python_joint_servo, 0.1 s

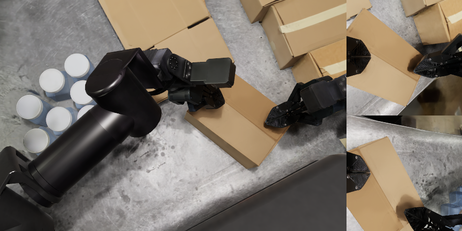R joints 39 -46 -8 -125 12 7 69, 202 -225 153, 0 57 -82, 100 0 0, 0. L joints -44 21 -73 -98 -5 32 -66, 293 -121 158, -29 -50 -82, -87 50 0, 0. Camera 169 43 957, 16 -7 -98, -37 -93 0
right.servo_j([0.675, -0.802, -0.148, -2.175, 0.202, 0.119, 1.200])
right.gripper.move(0.000)
left.servo_j([-0.765, 0.360, -1.273, -1.706, -0.093, 0.557, -1.148])
left.gripper.move(0.000)

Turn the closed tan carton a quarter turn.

right.servo_j([0.661, -0.810, -0.150, -2.133, 0.190, 0.086, 1.201])
left.servo_j([-0.743, 0.399, -1.266, -1.751, -0.091, 0.574, -1.128])
